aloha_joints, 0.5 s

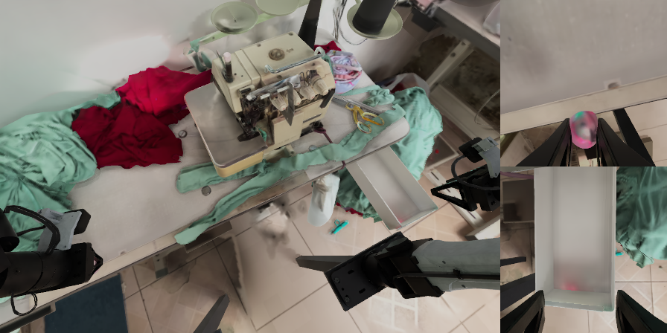R joints -86 97 59 -63 -23 -86, 83 -464 60, 38 20 -90, 1 -98 -21, 58. L joints 19 93 58 -53 2 32, 266 314 58, 5 -2 -100, -24 -97 1, 23. Camera 141 6 548, 34 -15 -93, -42 -91 -1
[0.325, 1.631, 1.018, -0.922, 0.030, 0.565, 0.23, -1.505, 1.689, 1.025, -1.094, -0.410, -1.503, 0.59]

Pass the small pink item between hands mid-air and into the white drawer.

[0.305, 1.554, 1.086, -1.071, 0.023, 0.544, 0.18, -1.409, 1.329, 0.843, -1.008, -0.422, -1.390, 0.60]
